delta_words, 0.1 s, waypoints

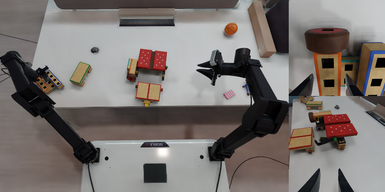R 277 737 435, -86 42 30, 33 0 94, 29. L -555 861 405, -2 100 3, 70 0 72, 49. Camera 907, 1 93 36, 100 -1 0

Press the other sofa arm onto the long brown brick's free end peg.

R right 0 tipaway 0 close 1 L left 1 down 10 away 1 tipnear 1 tipright 1 open 1
